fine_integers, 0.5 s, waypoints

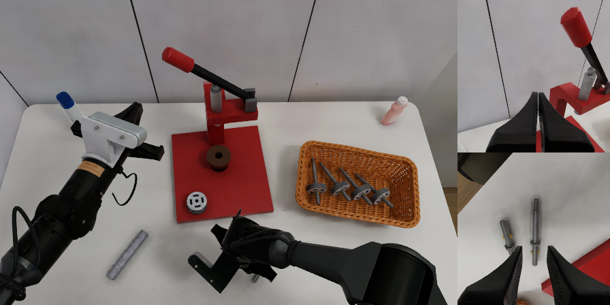R 187 -34 75, 7 -5 -100, 66 75 1, 28. L 387 163 376, 93 -33 -12, -34 -94 0, 0. Camera 6 5 927, 47 -1 -88, -2 -100 0
18683,-3403,7527,10789,28620,-361,2780,38726,16321,37630,21677,-3745,19135,0

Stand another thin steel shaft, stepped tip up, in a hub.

19166,-3563,1402,10893,28578,-575,2876,38731,16320,37624,21684,-3740,19131,0
